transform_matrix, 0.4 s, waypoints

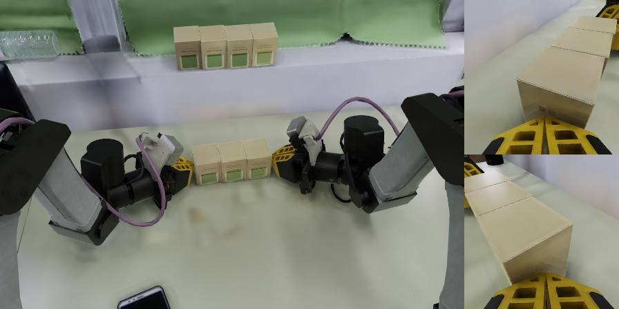R 386 -98 35, 44 85 -28, 89 -46 -2, 0. L 374 75 37, 54 -79 -27, -82 -57 1, 0. Camera -132 10 693, 63 -3 -77, -5 -100 0
right matrix: 0.146 0.886 0.440 0.386 0.240 -0.463 0.853 -0.098 0.960 -0.019 -0.280 0.035; gripper: 0.000
left matrix: 0.160 -0.824 0.543 0.374 -0.221 -0.566 -0.794 0.075 0.962 0.007 -0.273 0.037; gripper: 0.000

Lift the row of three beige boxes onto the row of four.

right matrix: 0.097 0.909 0.406 0.385 0.224 -0.417 0.881 -0.084 0.970 0.006 -0.244 0.117
left matrix: 0.103 -0.874 0.475 0.371 -0.206 -0.486 -0.849 0.059 0.973 -0.010 -0.230 0.118
